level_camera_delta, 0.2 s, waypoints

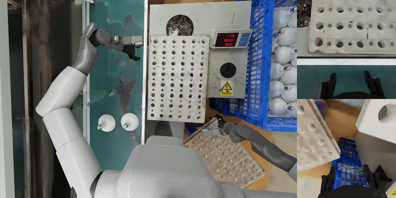R 367 850 -191, 4 100 1, -33 0 94, 59. L -134 747 230, 50 86 1, 4 -2 -100, 59. Camera 818, -10 99 -6, 100 10 0

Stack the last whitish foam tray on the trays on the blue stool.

R447454614503512502501 L478494508502495497501
